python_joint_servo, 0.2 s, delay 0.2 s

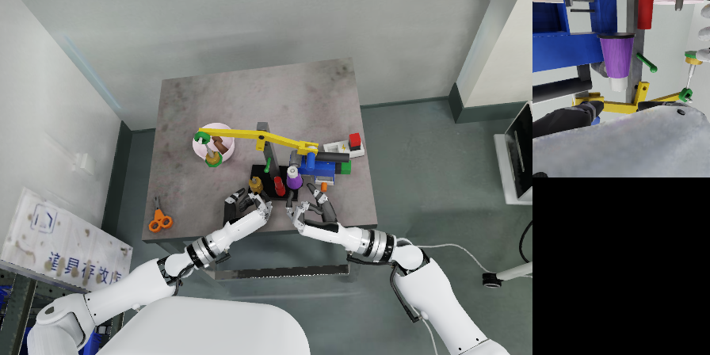R joints -38 -37 43 -85 142 35 -44, 477 -54 152, 88 47 5, -47 88 1, 33, tips -39 123 190, -45 174 208, -50 121 152, -70 125 143, -91 130 136. L joints -46 39 -71 -93 -138 22 -1, 513 74 53, 98 -8 -17, -8 -100 1, 41, tips 21 90 202, 22 167 214, 33 118 159, 55 122 155, 77 127 151. Camera 123 -129 908, 44 18 -88, 9 -98 -15
right.servo_j([-0.658, -0.637, 0.750, -1.481, 2.483, 0.617, -0.768])
right.gripper.move(0.033)
right.move_thumb(-0.039, 0.123, 0.190)
right.move_index(-0.045, 0.174, 0.208)
right.move_middle(-0.050, 0.121, 0.152)
right.move_ring(-0.070, 0.125, 0.143)
right.move_little(-0.091, 0.130, 0.136)
left.servo_j([-0.810, 0.684, -1.248, -1.623, -2.408, 0.387, -0.024])
left.gripper.move(0.041)
left.move_thumb(0.021, 0.090, 0.202)
left.move_index(0.022, 0.167, 0.214)
left.move_middle(0.033, 0.118, 0.159)
left.move_ring(0.055, 0.122, 0.155)
left.move_little(0.077, 0.127, 0.151)

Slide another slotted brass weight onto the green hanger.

right.gripper.move(0.038)
left.servo_j([-0.830, 0.654, -1.243, -1.562, -2.391, 0.396, 0.008])
left.move_thumb(0.021, 0.091, 0.202)
left.move_index(0.022, 0.166, 0.214)
